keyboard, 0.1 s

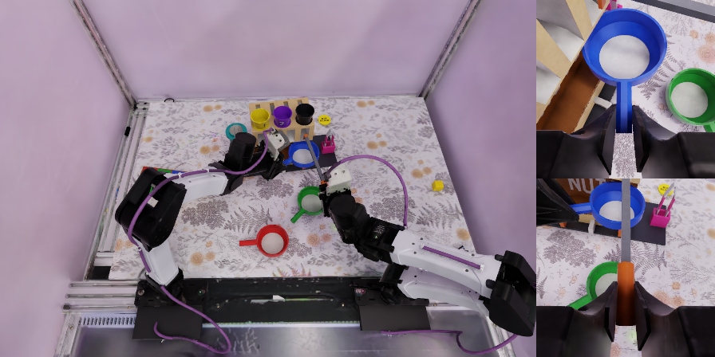R 148 796 428, -21 30 93, 96 -11 25, 18. L 28 846 548, 78 41 47, 51 0 -86, 16. Camera 967, -2 86 50, 100 2 0

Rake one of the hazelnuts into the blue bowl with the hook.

R> a1 w2 x18 L> x16
